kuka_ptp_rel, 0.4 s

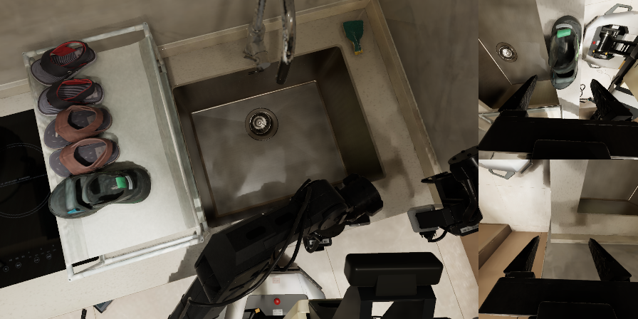R joints 34 85 -93 70 -17 -76, 294 -233 399, 5 -1 -100, 96 28 5, 87. L joints -63 119 -117 70 22 28, 263 14 330, -3 -9 -100, -100 -7 4, 94. Camera 295 194 1054, 14 -3 -99, -2 -100 3

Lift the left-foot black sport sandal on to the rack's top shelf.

R: GRIP(87.6)
L: PTP_REL {A1 1.11, A2 1.50, A3 7.33, A4 -9.32, A5 0.18, A6 0.67}
L: GRIP(94.6)
